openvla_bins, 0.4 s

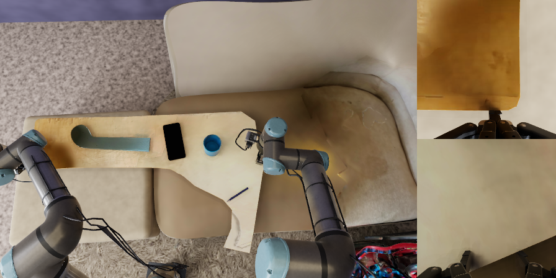R 232 69 1327, -2 36 93, 32 -88 35, 62. L -798 108 1313, 2 28 96, 9 95 -28, 1. Camera 1340, 0 -29 -96

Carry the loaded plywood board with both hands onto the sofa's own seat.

139 127 128 128 128 128 179 139 128 128 128 128 128 1
